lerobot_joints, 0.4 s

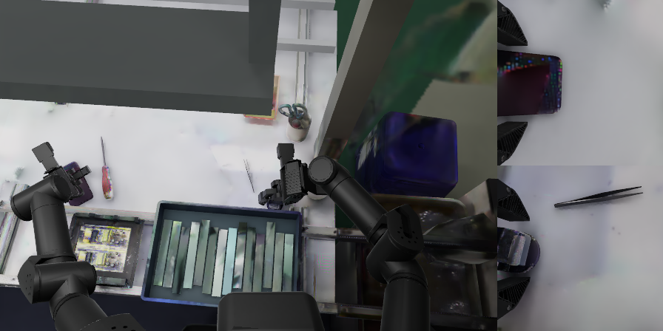R joints -63 -17 75 -55 -124 55 -48, 489 -36 15, 6 19 -98, 14 -97 -18, 69. L joints -40 41 -9 -40 54 50 17, 520 635 8, 40 31 -86, 61 -79 0, 90. Camera 67 25 1281, 39 3 -92, 7 -100 0
{"right_j1.pos": -63.1, "right_j2.pos": -16.9, "right_j3.pos": 74.7, "right_j4.pos": -54.7, "right_j5.pos": -123.6, "right_j6.pos": 55.0, "right_j7.pos": -47.8, "right_grip.pos": 64, "left_j1.pos": -40.4, "left_j2.pos": 41.4, "left_j3.pos": -9.5, "left_j4.pos": -40.5, "left_j5.pos": 54.2, "left_j6.pos": 50.3, "left_j7.pos": 17.4, "left_grip.pos": 84}

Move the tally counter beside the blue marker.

{"right_j1.pos": -63.1, "right_j2.pos": -16.9, "right_j3.pos": 74.7, "right_j4.pos": -54.6, "right_j5.pos": -123.6, "right_j6.pos": 55.0, "right_j7.pos": -47.8, "right_grip.pos": 65, "left_j1.pos": -40.9, "left_j2.pos": 41.2, "left_j3.pos": -9.6, "left_j4.pos": -40.0, "left_j5.pos": 54.0, "left_j6.pos": 50.2, "left_j7.pos": 17.3, "left_grip.pos": 84}
